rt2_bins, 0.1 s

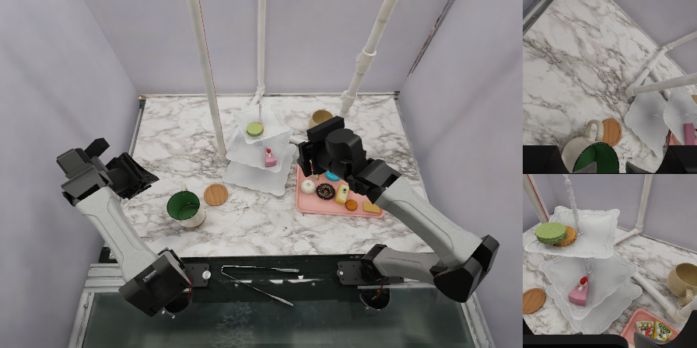R 277 -100 254, 74 44 -51, 50 -87 -2, 57. L 210 344 243, 68 -23 -69, 31 -77 56, 32. Camera -167 42 961, 49 -1 -87, -1 -100 0

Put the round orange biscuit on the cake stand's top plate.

0 125 120 122 128 126 130 60 128 128 128 128 128 128 144
